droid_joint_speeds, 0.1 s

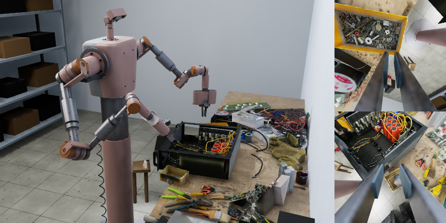R joints 123 -58 -95 -110 61 99 -18, 453 -294 211, 44 47 -77, 73 -68 0, 27. L joints -129 -68 144 -103 -46 108 2, 473 299 121, 0 -1 -100, -87 -49 1, 9. Camera 941 -1678 879, -32 88 -34, 94 34 0

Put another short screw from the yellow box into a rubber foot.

[0.00, 0.00, 0.00, 0.00, 0.00, 0.00, 0.00, 0.66, 0.04, 0.03, 0.00, -0.06, 0.02, -0.01, -0.02, 0.90]
